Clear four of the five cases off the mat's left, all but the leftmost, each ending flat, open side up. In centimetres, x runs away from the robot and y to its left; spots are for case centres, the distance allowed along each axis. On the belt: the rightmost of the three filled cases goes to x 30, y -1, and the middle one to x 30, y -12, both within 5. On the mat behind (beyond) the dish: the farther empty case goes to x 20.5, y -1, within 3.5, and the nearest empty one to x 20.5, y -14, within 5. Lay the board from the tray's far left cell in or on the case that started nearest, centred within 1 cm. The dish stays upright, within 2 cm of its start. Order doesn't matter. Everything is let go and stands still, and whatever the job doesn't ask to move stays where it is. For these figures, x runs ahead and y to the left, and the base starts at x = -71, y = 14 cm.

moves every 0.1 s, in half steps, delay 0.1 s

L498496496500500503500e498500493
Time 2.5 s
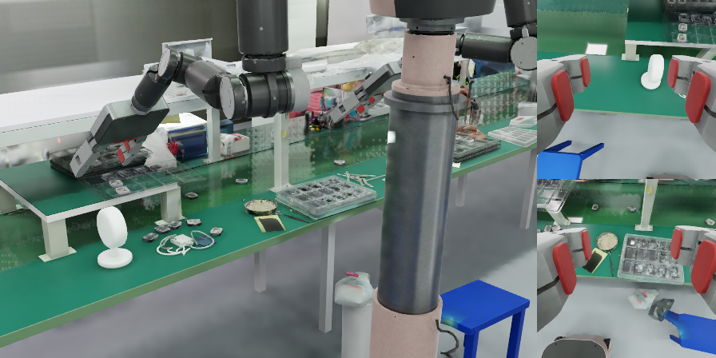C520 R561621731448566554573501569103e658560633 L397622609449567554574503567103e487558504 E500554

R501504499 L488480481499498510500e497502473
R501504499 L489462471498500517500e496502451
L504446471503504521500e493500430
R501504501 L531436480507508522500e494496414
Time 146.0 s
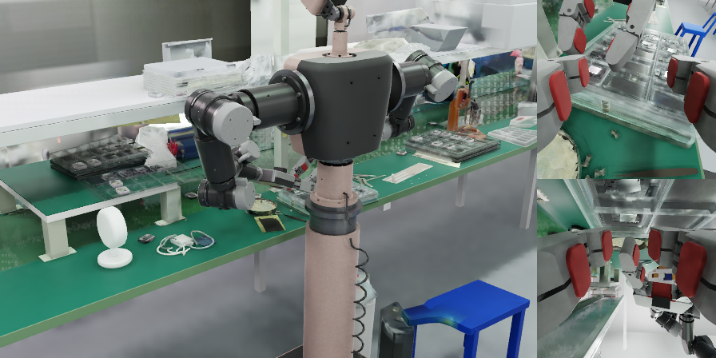C520 R524700780433555450559500420047e615640775 L530698766561544567577491436106e461652637 E500554

hold
R500500500500500500505
hold
hold
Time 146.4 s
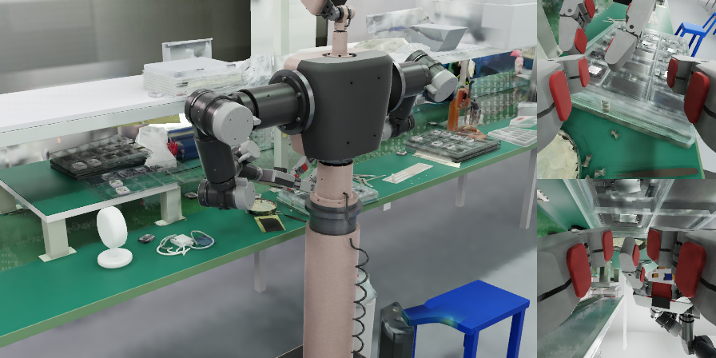C520 R524700780433555450559500420046e615640775 L530698766561544567577491436106e461652637 E500554

hold
hold
hold
hold
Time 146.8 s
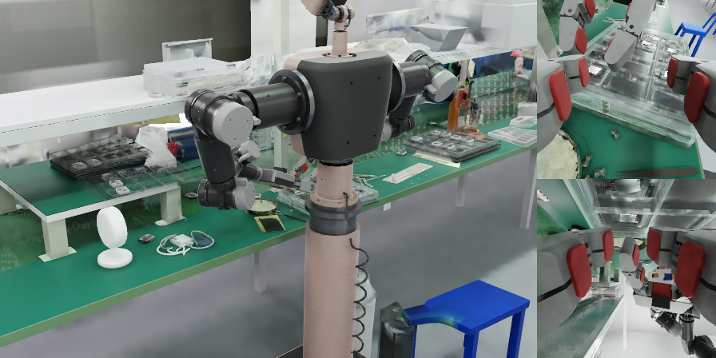C520 R524700780433555450559500420046e615640775 L530698766561544567577491436106e461652637 E500554

R500500500500500500505
hold
R502500501497500503500 L505506507
R502500504494500508500 L508512512
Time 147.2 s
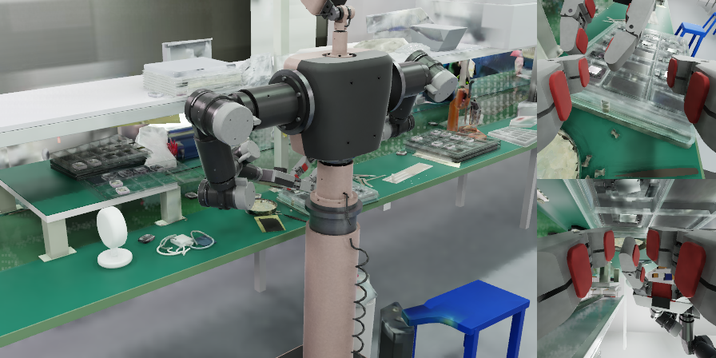C520 R524700779432554450560500420048e615640776 L531699766561544566576490436106e461652638 E500554

R501498506494502508500 L505516509
R502498507494502508500 L502516504
R502500504492502509500 L502516501
R503502505491502508500 L502514501
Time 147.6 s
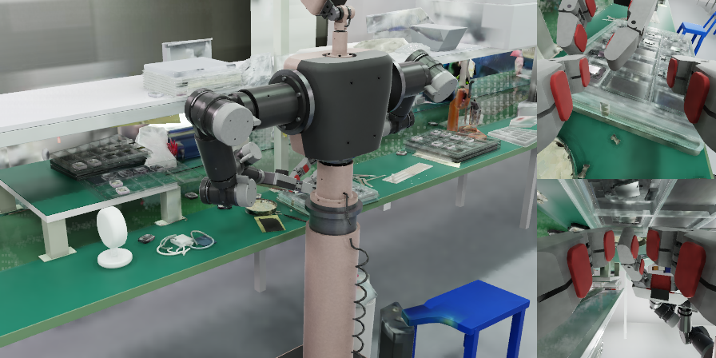C520 R525700780429547448559500419049e614636779 L532701768561543567576491436106e462651640 E500554

R502498507491502508500 L502510501
R502496507492502506500 L502506501
R501498506 L503504503
R500498503499500502505 L504504501
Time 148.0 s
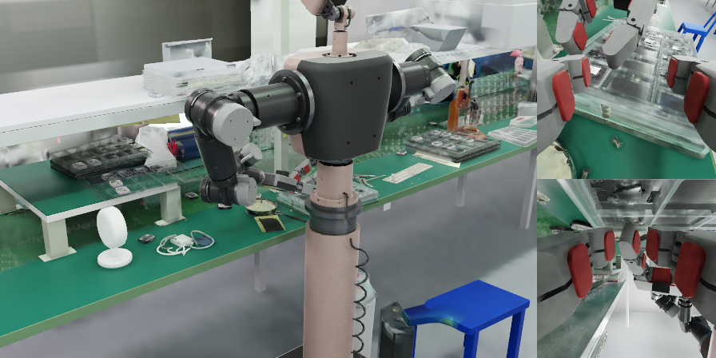C520 R525700781426542447558498419052e613629785 L532701769561543567576492436106e462651640 E500554

L503504500
hold
hold
R500500500499500502506
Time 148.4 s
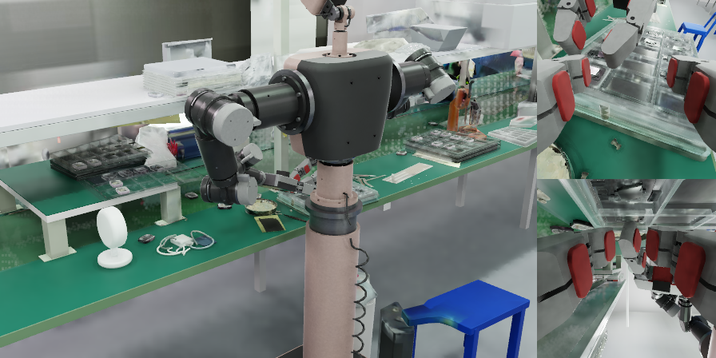C520 R525700781427542447558499419051e612627786 L532702770561543567577492436106e463650641 E500554

hold
hold
hold
hold
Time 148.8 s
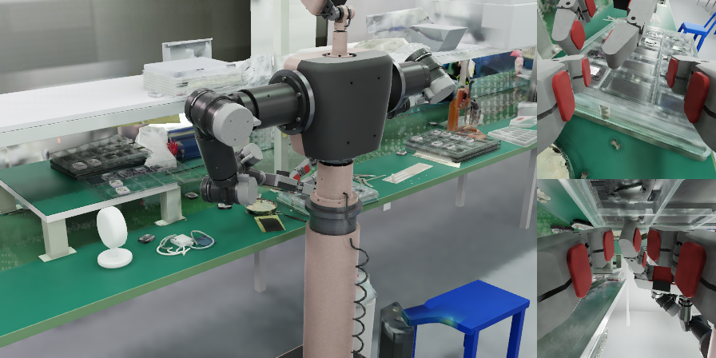C520 R525699781426541447558499419051e612627786 L532702770561543567577492436106e463650641 E500554

hold
hold
R500502500500500500505
hold
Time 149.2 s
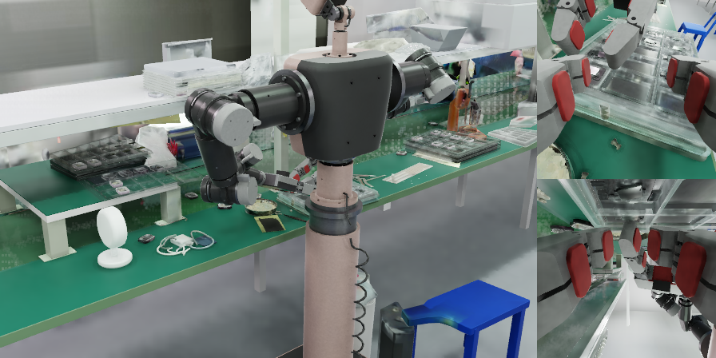C520 R525700781426541447558499418050e612626786 L532702770561543567577492436106e463650641 E500554

hold
hold
R499500502500500500506
hold
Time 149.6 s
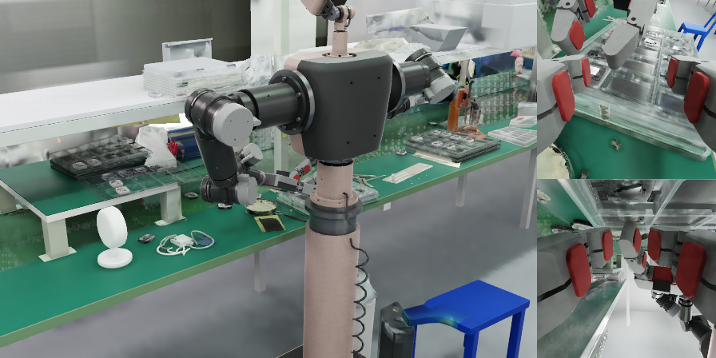C520 R525700781426541447558499418049e612626786 L532702770561543567577492436106e463650641 E500554

hold
hold
hold
hold
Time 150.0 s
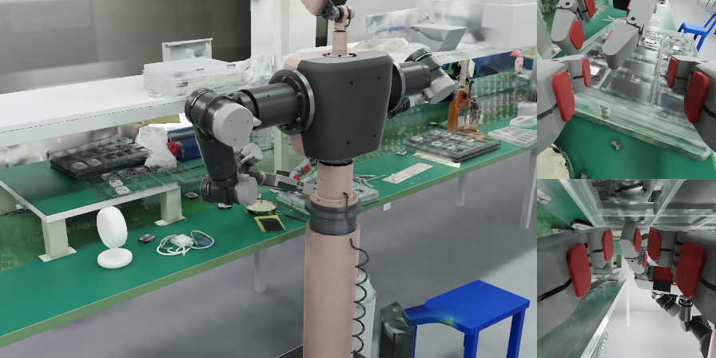C520 R525700781426541447558499418047e612626786 L532702770561543567577492436106e463650641 E500554

hold
R500500500500498500506
hold
Re502508494
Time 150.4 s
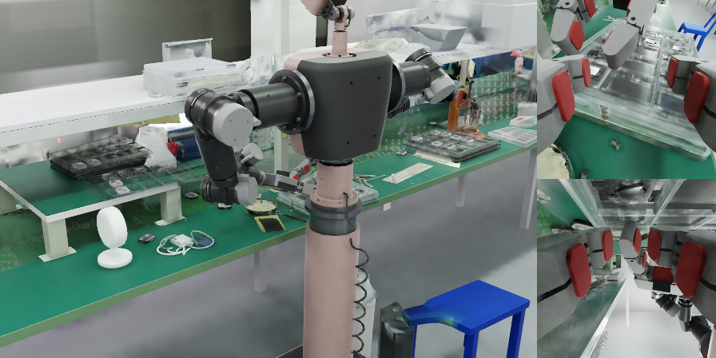C520 R525700781426541447558499419046e612626787 L532702770561543567577492436106e463650641 E500554

Re502508494
R500500500499500502505e502508494
Re502508494
hold
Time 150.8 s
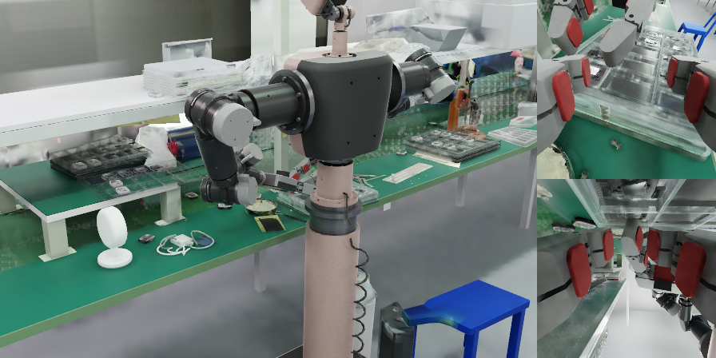C520 R524699782426541447558500418044e612626787 L532702770561543567577492436106e463650641 E500554

R500500500498498499505
hold
Re501510493
Re501510493
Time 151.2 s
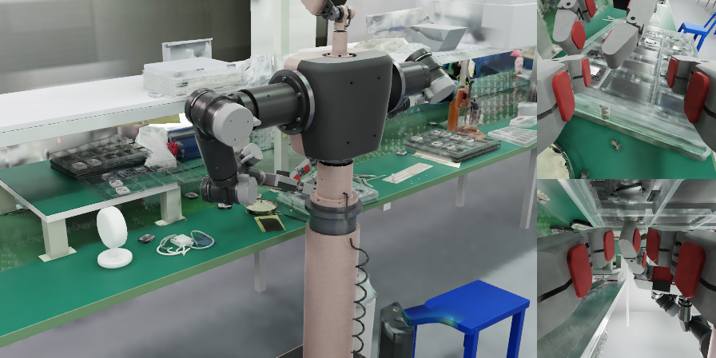C520 R525699781426541446558498419045e612626787 L532702770561543567577492436106e463650641 E500554

R500502500499500502505e501510493
Re501510493
hold
hold
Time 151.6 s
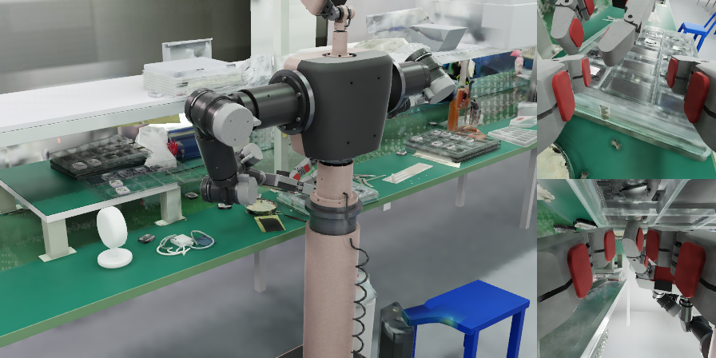C520 R525699782426541447558499418047e612626787 L532702770561543567577492436106e463650641 E500554

hold
hold
hold
R502500501500498500505
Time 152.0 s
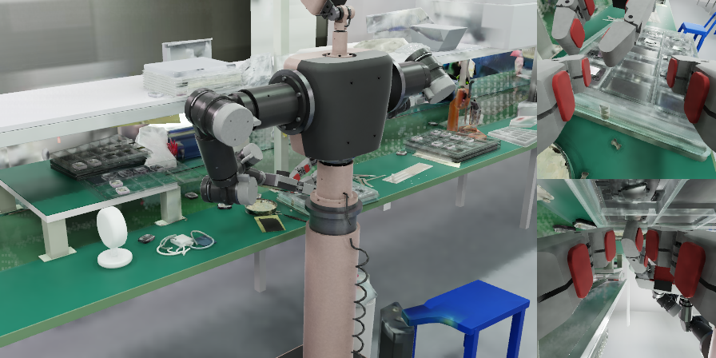C520 R525699782426541447558499418050e612626787 L532702770561543567577492436106e463650641 E500554

hold
hold
hold
R500502500500500500505
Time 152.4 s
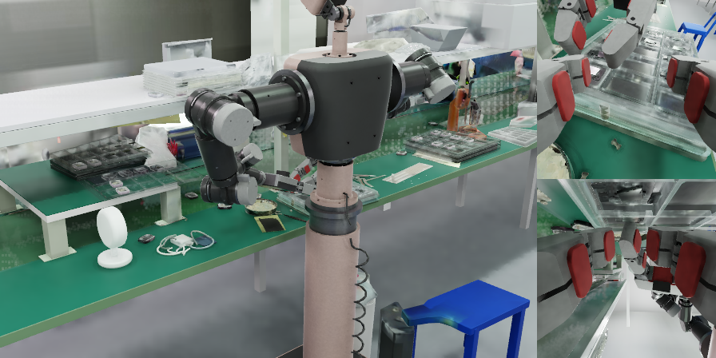C520 R525700782426541447558499418051e612626787 L532702770561543567577492436106e463650641 E500554

hold
hold
R500500500500500500505
hold
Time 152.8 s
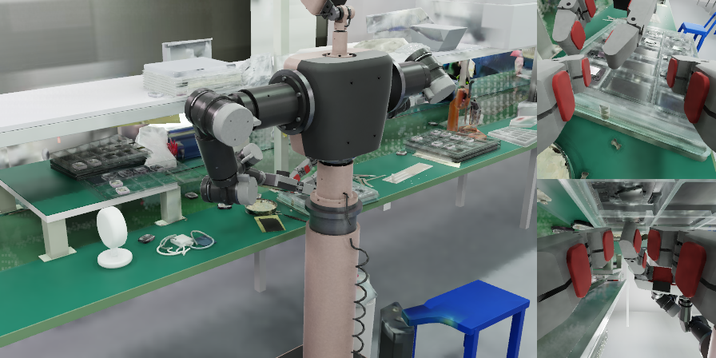C520 R525700782426541447558499419050e612626787 L532702770561543567577492436106e463650641 E500554

hold
hold
R500500500500500500505
hold
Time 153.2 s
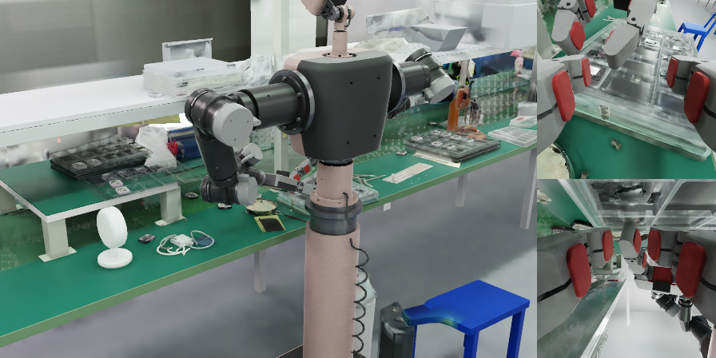C520 R525700782426541447558499419049e612626787 L532702770561543567577492436106e463650641 E500554

hold
hold
R500500500500500500505
hold
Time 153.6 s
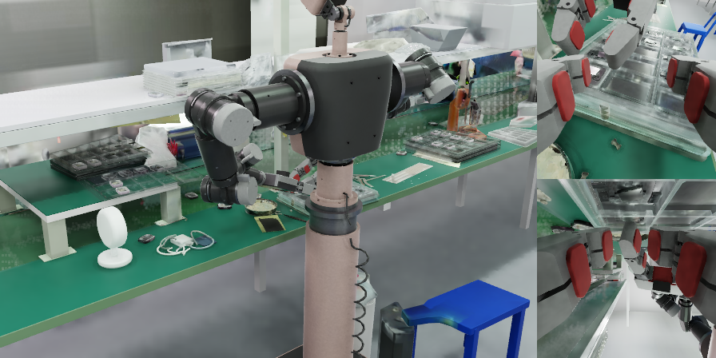C520 R525700782426541447558499419049e612626787 L532702770561543567577492436106e463650641 E500554

hold
R500500500500500500505
hold
hold
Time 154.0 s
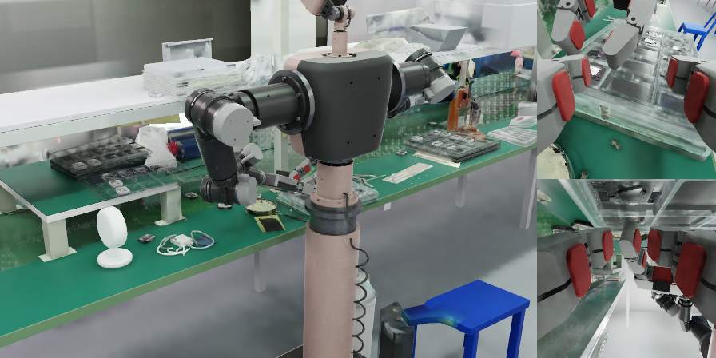C520 R525700782426541447558499419047e612626787 L532702770561543567577492436106e463650641 E500554

hold
R500500500500500500507
hold
hold
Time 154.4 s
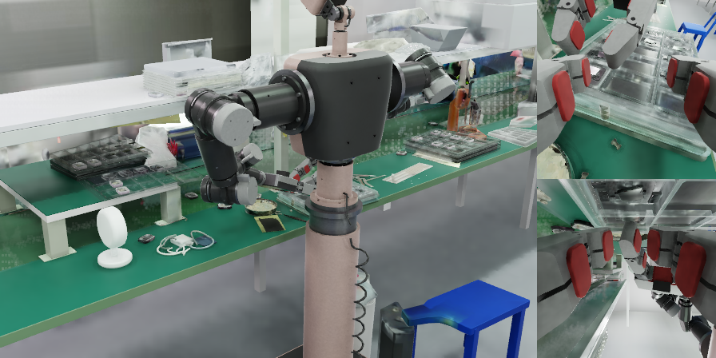C520 R525700782426541447558499418044e612626787 L532702770561543567577492436106e463650641 E500554

hold
hold
hold
hold
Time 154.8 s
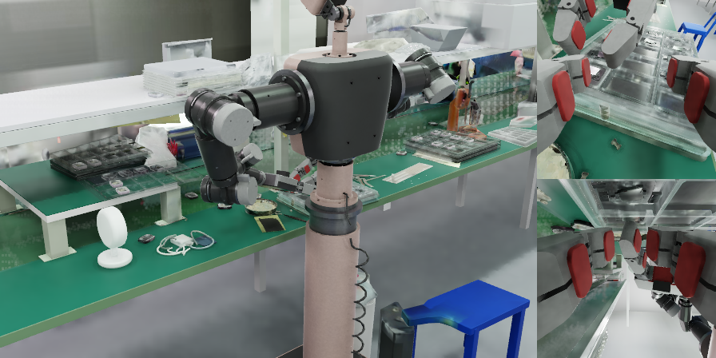C520 R525700782426541447558499418044e612626787 L532702770561543567577492436106e463650641 E500554

R500500500500500500507
hold
hold
hold
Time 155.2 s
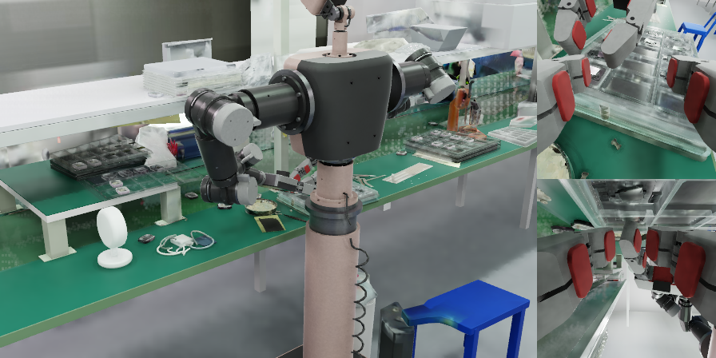C520 R525700782426541447558499418049e612626787 L532702770561543567577492436106e463650641 E500554

hold
hold
hold
R500500500500500500505
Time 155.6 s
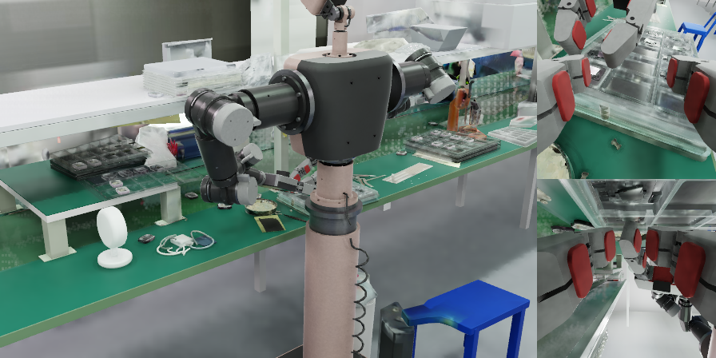C520 R525700782426541447558499418051e612626787 L532702770561543567577492436106e463650641 E500554

hold
hold
hold
R500502500500500500505
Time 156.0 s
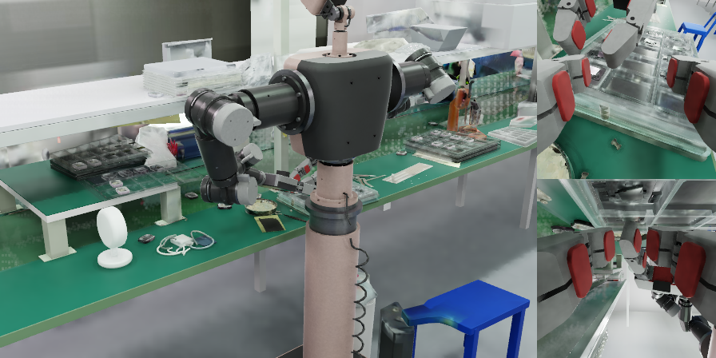C520 R525700782426541447558499418051e612626787 L532702770561543567577492436106e463650641 E500554

hold
hold
R500500500500500500505
hold
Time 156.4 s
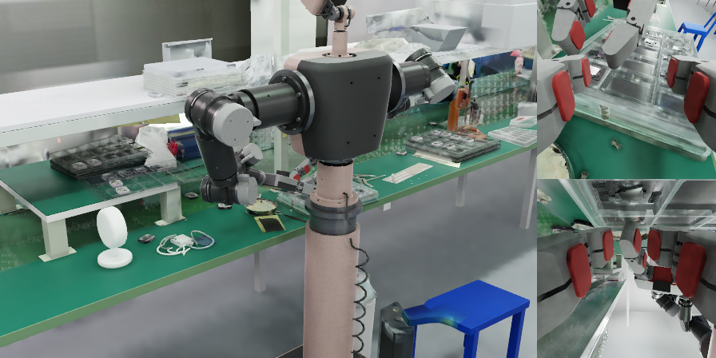C520 R525700782426541447558499418051e612626787 L532702770561543567577492436106e463650641 E500554

hold
hold
R500500500500500500505
hold
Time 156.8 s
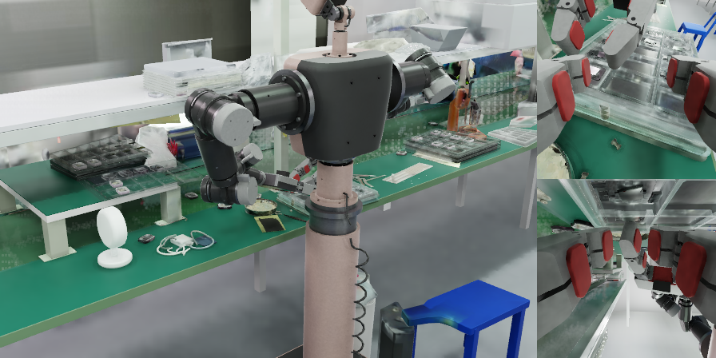C520 R525700782426541447558499418048e612626787 L532702770561543567577492436106e463650641 E500554

hold
R500500500500500500506
hold
hold
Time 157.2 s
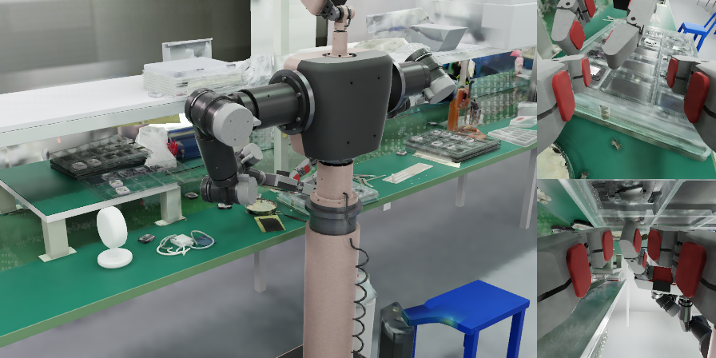C520 R525700782426541447558499419045e612626787 L532702770561543567577492436106e463650641 E500554

hold
hold
hold
hold
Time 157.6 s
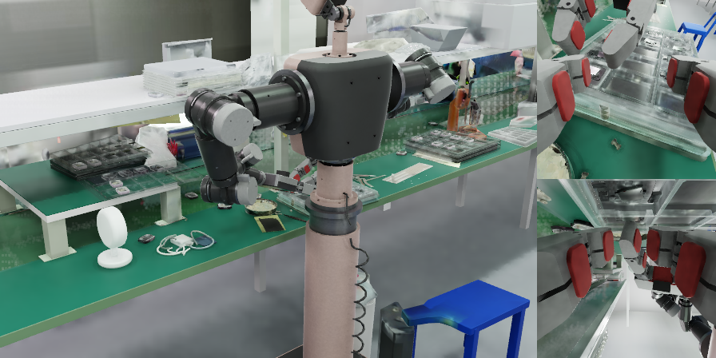C520 R525700781426541447558499419044e612626787 L532702770561543567577492436106e463650641 E500554

R500500500500500500506
hold
hold
hold
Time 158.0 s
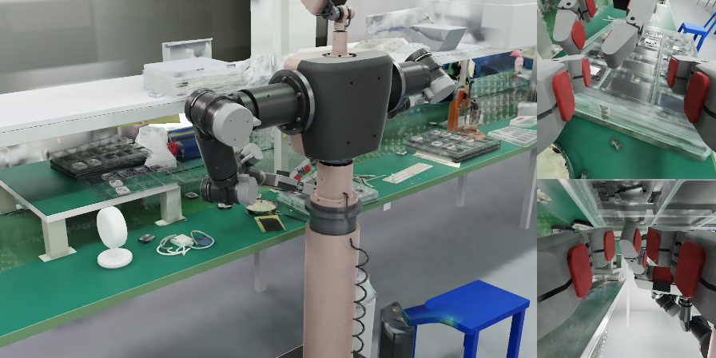C520 R525700781426541447558499419046e612626787 L532702770561543567577492436106e463650641 E500554

hold
hold
hold
R500500500500500500505
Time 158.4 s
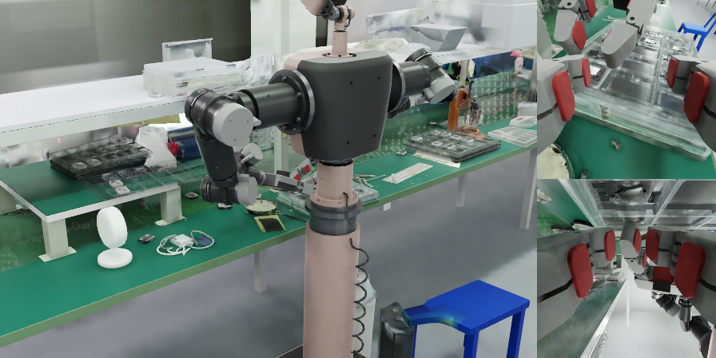C520 R525700782426541447558499419050e612626787 L532702770561543567577492436106e463650641 E500554

hold
R498508499 L500502500
R498514499 L502502501
R498512499500500500505 L504502501
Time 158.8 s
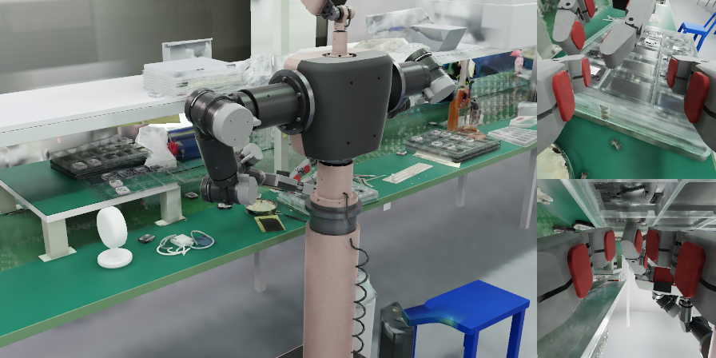C520 R524700782426542448558500418050e612626787 L533702770561543567577492436106e463650641 E500554

R500508500
R500504500 L503498500
Re499512504 L504492501e503520500
Re497512503 L506488502e504518501
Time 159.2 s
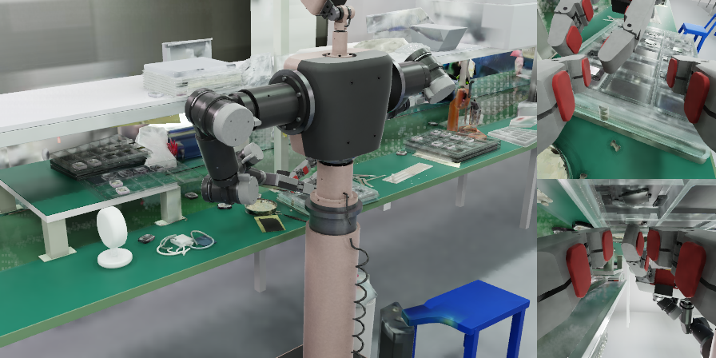C520 R524701781426541447558499418048e612626787 L533701770560543567577490437106e464651641 E500554

R500504500 L506492505
L508488506
L509488505
L509490505
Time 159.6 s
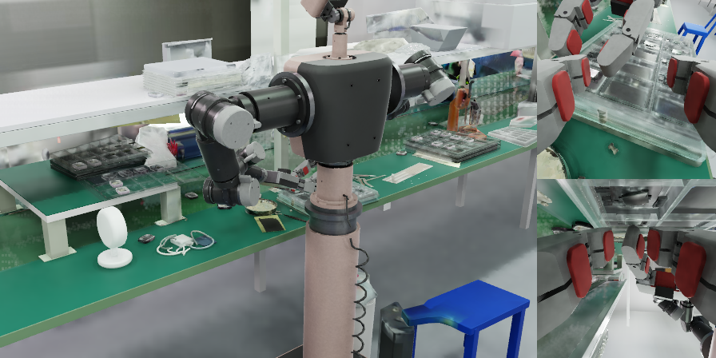C520 R524701782426541447558499418048e612627787 L534700770560544567577490437106e465651641 E500554

L511490506
L511490506
L506494505
L505496504
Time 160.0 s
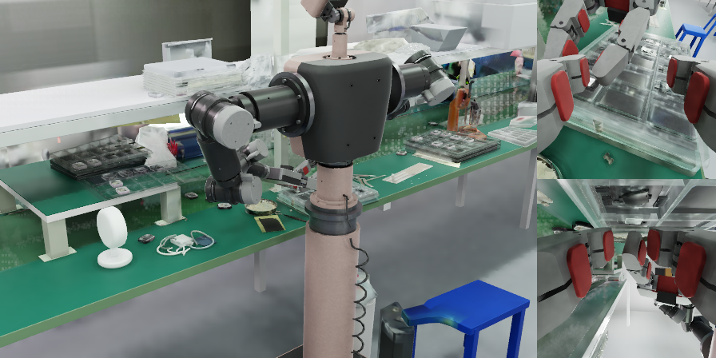C520 R524701782426541447558499418048e612627787 L536698771560543567577490437106e466651643 E500554

L506496502
L506498502
L503498503
L503498503
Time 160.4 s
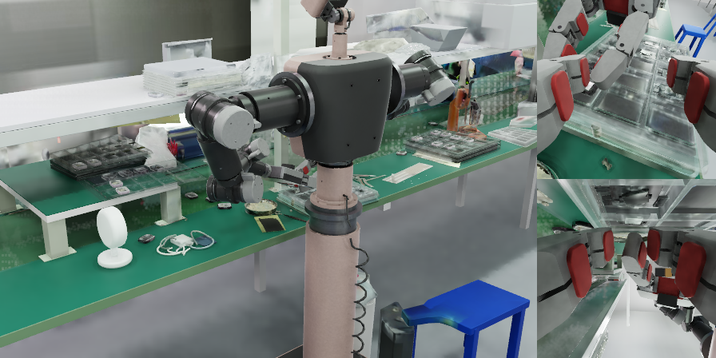C520 R524701782426541447558499418048e612627787 L537697772560543567577490437106e467650643 E500554

L503498503
Le492506501
Le492506501
hold
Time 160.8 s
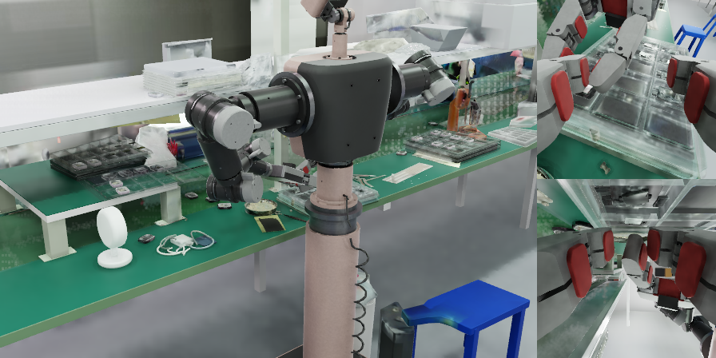C520 R524701782426541447558499418048e612627787 L537696773560543567577490437106e466650644 E500554

hold
hold
R502494501500500500505 L489502494
R502488501500500500505 L480504486
R501492498 L474510481
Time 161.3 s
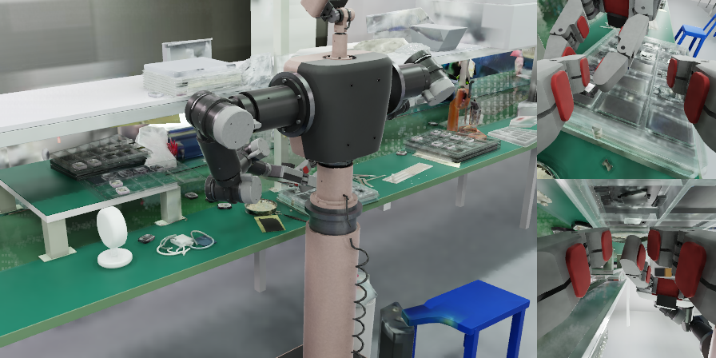C520 R524701781426541446558499419051e612628787 L536696771560543567577491437106e465651642 E500554

R501498496 L470518480
R500504497 L480522486
R500508500e500502500 L489524494
R501508498e498492506 L497520497
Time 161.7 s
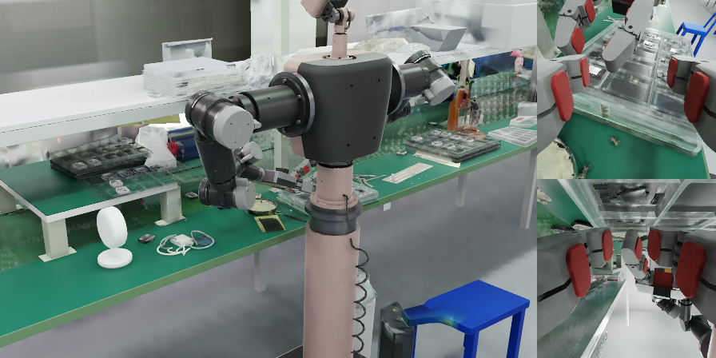C520 R525701781426541447558499418047e613630785 L532700768561543567577491436106e462652640 E500554

R500504500500500500506 L500514500
L503510503
L505506504e509506502
L505504504e510506503
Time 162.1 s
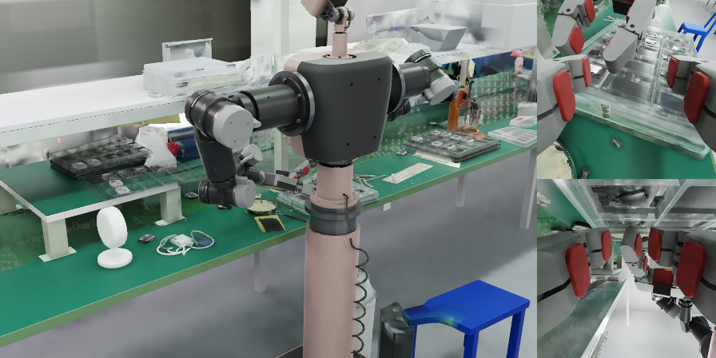C520 R524701781426541447558499418051e612629786 L532701769561543567577491436106e462652640 E500554

Re497496503 L507504504
Re496492505 L506504502
hold
hold
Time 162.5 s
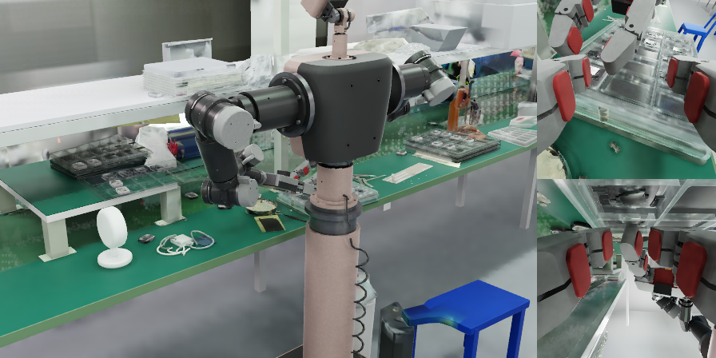C520 R524701781426541447558499419052e612629786 L533702770560543567577492436106e463652641 E500554

hold
hold
hold
L502502501
hold
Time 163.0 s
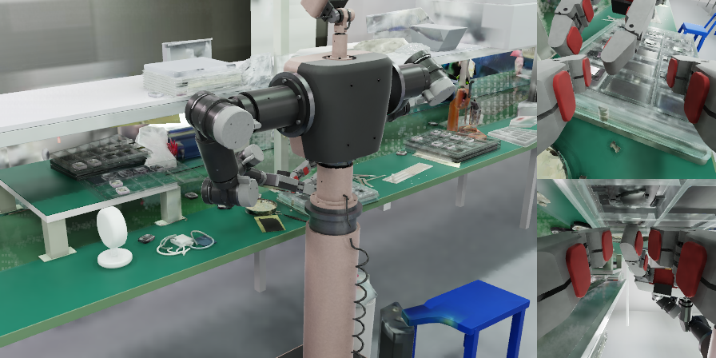C520 R524701781426541447558499419051e612629786 L533702770560543567577492436105e463652641 E500554

L502500501
L504496501
L504490501
L506488502
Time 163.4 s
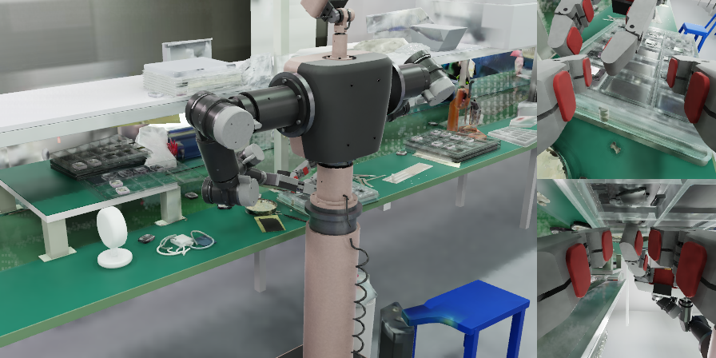C520 R524701781426541447558499419051e612629786 L533701770560543567577491437106e464652641 E500554

L508486506
L508486506
L511486506
L511488506
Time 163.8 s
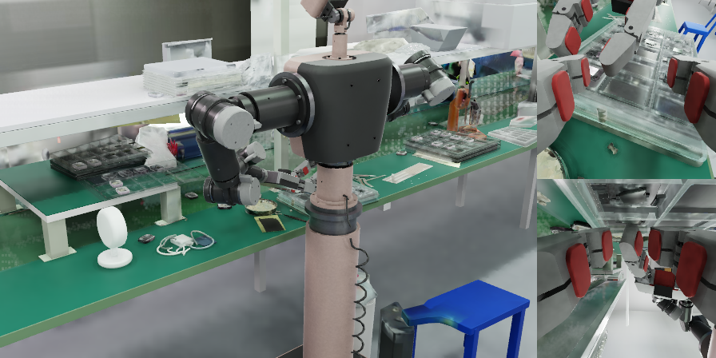C520 R524701781426541447558499419051e612629786 L534701771560544567577490437106e465651642 E500554

L509488505
L507490504
L509492505
L506492505
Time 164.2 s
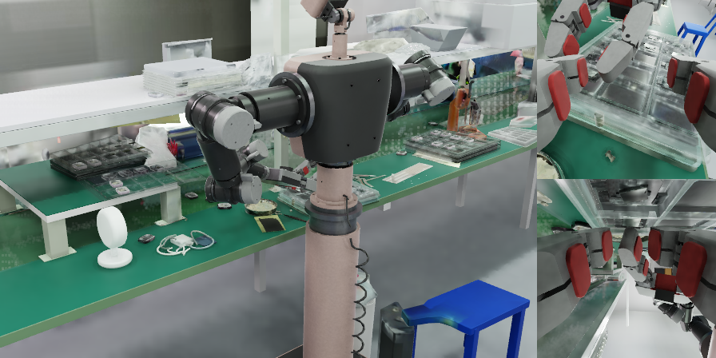C520 R524701782426541447558500419051e612629786 L535699772560544567577490437106e466651643 E500554

L505494504
L505496504
L506496502
L504496501
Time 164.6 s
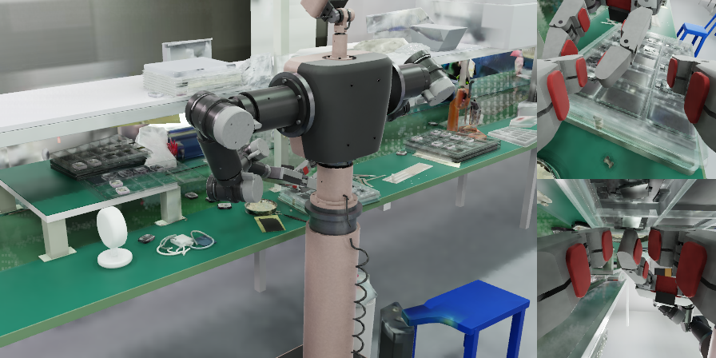C520 R524701782426541447558500419051e612629786 L536698772560544567577490437106e467650644 E500554

L504496501
L502496501
hold
hold
